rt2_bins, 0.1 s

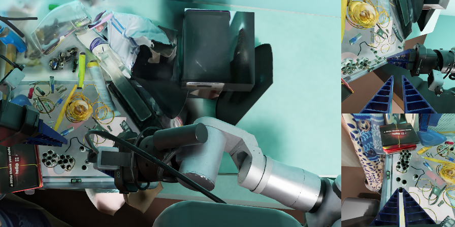R 230 195 97, -9 79 -60, 99 12 0, 10. L 260 259 188, -7 -74 -67, 19 -67 72, 19. Camera 133 30 1090, 22 2 -98, 9 -100 0

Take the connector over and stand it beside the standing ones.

0 128 128 125 128 128 128 255 128 127 128 130 108 109 212
